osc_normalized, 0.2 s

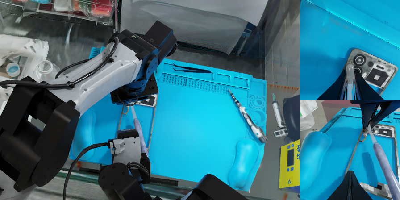R 317 36 21, 85 27 -45, 30 -95 -1, 0. L 446 33 30, 21 7 -98, 39 -92 2, 12. Camera 0 3 852, 47 -2 -88, 12 -99 9

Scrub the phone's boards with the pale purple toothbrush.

[0.000, 0.000, 0.000, 0.000, 0.000, 0.000, 1.00, 0.000, -0.011, -0.003, -0.003, -0.002, 0.004, 1.00]
